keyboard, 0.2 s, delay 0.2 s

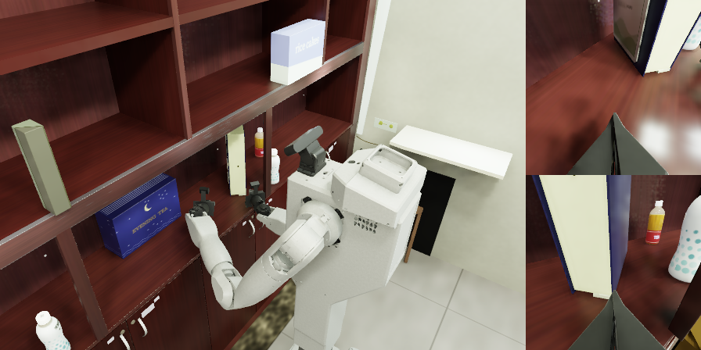R -67 1231 1648, -34 9 94, 94 1 34, 0. L -271 1236 1554, 14 39 91, 99 0 -16, 0. Base. Camera 1292, 0 56 83, 100 0 0

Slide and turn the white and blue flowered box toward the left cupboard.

L> d17 r2 w21 k1 e3
